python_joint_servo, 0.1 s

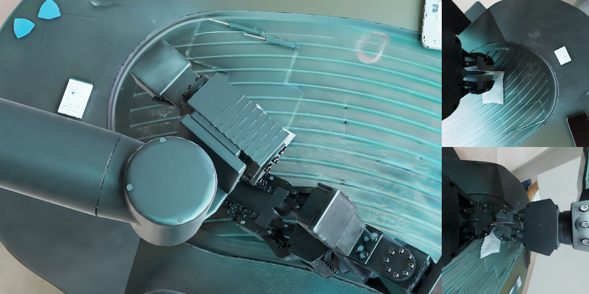R joints 11 -47 26 -149 -30 47 3, 299 -8 22, 47 71 -53, 84 -55 1, 0. L joints -86 23 -103 -128 167 -64 82, 328 11 28, 4 5 -100, 73 -68 -1, 10. Camera 147 3 838, 26 2 -97, -1 -100 -2
right.servo_j([0.200, -0.817, 0.454, -2.594, -0.517, 0.815, 0.054])
right.gripper.move(0.000)
left.servo_j([-1.499, 0.406, -1.797, -2.233, 2.920, -1.121, 1.440])
left.gripper.move(0.010)

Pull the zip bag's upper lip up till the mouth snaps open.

left.servo_j([-1.506, 0.404, -1.789, -2.238, 2.920, -1.125, 1.443])
left.gripper.move(0.000)
